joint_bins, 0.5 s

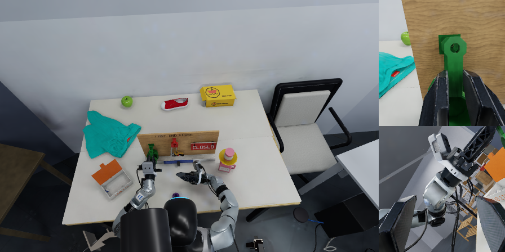R joints -54 -29 44 38 89 33 76, 290 11 151, 1 90 43, 52 36 -77, 60. L joints -33 49 -23 -24 -56 20 47, 392 154 175, 100 -1 -7, -1 -100 0, 14. Camera -82 -23 1177, 55 -2 -84, -5 -100 -1

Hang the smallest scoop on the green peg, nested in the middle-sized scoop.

128 128 128 128 128 128 128 192 128 127 128 128 129 128 128 0
